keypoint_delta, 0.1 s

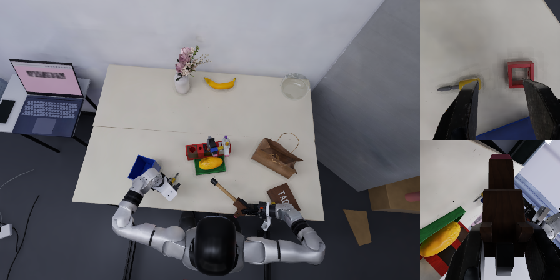R 160 1024 70, -92 38 9, -35 -71 -61, 26. L -179 1038 155, 21 97 -10, -69 7 -72, 34. Camera 1124, 1 93 35, 100 -1 0

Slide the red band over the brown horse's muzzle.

R500500500491482484509519515 L482507503481497489483506500
